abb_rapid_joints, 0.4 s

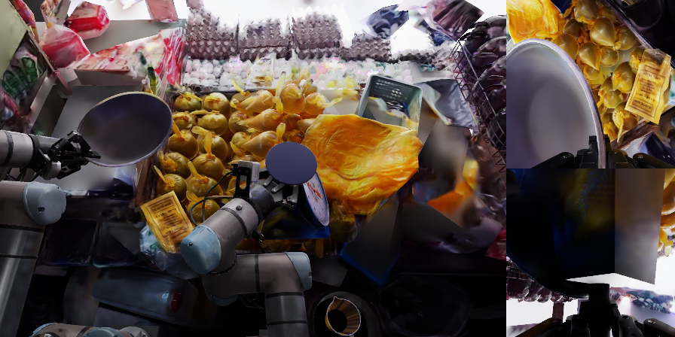R joints 95 -124 125 -154 -129 18, 386 -252 410, 74 -57 -35, 61 79 0, 24. L joints 87 -110 97 -105 -110 -59, 447 267 388, 43 -37 -82, -64 52 -57, 8. Camera 3 -206 1075, 51 6 -86, 3 -100 -5
T_ROB_R: MoveAbsJ [94.6,-124.3,125.2,-154.0,-128.7,18.5], vmax, fine, tool0;
T_ROB_R: g_MoveTo 24.4;
T_ROB_L: MoveAbsJ [86.8,-110.2,96.9,-105.4,-110.3,-58.5], vmax, fine, tool0;
T_ROB_L: g_MoveTo 7.9;

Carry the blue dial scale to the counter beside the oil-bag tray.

T_ROB_R: MoveAbsJ [89.5,-125.3,125.6,-153.4,-129.5,18.4], vmax, fine, tool0;
T_ROB_R: g_MoveTo 0.0;
T_ROB_L: MoveAbsJ [85.8,-108.4,96.1,-104.8,-113.0,-53.9], vmax, fine, tool0;
T_ROB_L: g_MoveTo 0.0;
